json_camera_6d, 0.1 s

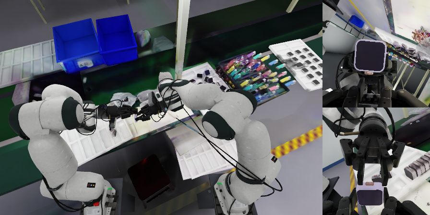R -158 61 1110, -89 40 21, -8 -59 80, 47. L -162 22 1088, 99 -3 11, -11 -53 84, 30. Camera 1147, -2 -51 -86
{"right": {"position": [-0.158, 0.061, 1.110], "rotation": [-0.444, -0.702, -0.557, -0.079, -0.589, 0.805], "gripper": 0.047}, "left": {"position": [-0.162, 0.022, 1.088], "rotation": [-0.035, 0.850, 0.526, -0.113, -0.526, 0.843], "gripper": 0.030}}

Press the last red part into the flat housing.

{"right": {"position": [-0.193, 0.104, 1.114], "rotation": [-0.435, -0.632, -0.642, -0.040, -0.698, 0.715], "gripper": 0.008}, "left": {"position": [-0.183, 0.014, 1.046], "rotation": [-0.127, 0.850, 0.512, -0.102, -0.524, 0.845], "gripper": 0.030}}
